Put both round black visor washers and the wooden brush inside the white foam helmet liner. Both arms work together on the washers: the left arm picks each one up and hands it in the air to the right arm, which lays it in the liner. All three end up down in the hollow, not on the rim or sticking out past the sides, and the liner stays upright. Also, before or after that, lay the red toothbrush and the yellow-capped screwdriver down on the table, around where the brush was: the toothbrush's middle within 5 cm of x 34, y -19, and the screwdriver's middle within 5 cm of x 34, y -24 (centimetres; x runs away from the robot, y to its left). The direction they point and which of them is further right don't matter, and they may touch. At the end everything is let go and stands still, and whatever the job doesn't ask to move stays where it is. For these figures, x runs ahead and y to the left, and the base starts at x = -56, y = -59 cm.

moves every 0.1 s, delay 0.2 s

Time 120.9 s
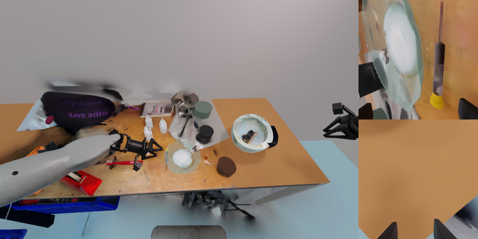C549 R659613327470593523563501578028e675551206 L476649326584555503445584499068e366579247 E500548

L524503498
L520503498
L516503498
L513503499
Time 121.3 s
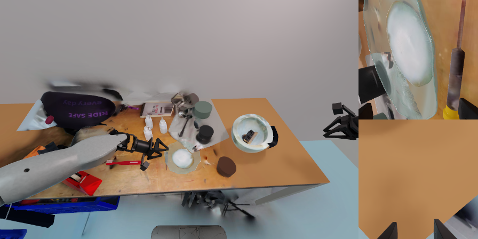C549 R659613327470593523563501578028e675551206 L485651327584554503446584500068e369582251 E500548

L511503499e504499509
L510503499e504498509
L509501500
L507497504
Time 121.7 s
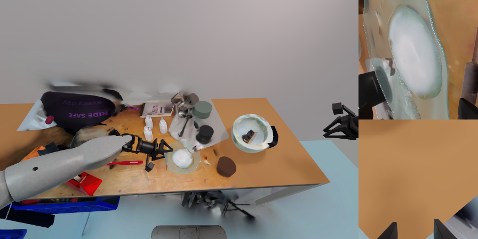C549 R659613327470593523563501578028e675551206 L488653325584554502446584499068e370584253 E500548

L506499501
L502501500
L501502500
L499504500
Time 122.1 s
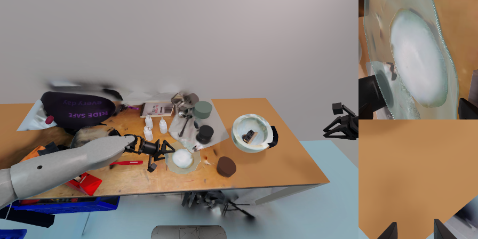C549 R659613327470593523563501578028e675551206 L491653325584554502446584499068e371584255 E500548

L498505500
L494506501
L492507500500500502500
L488508499499500508500
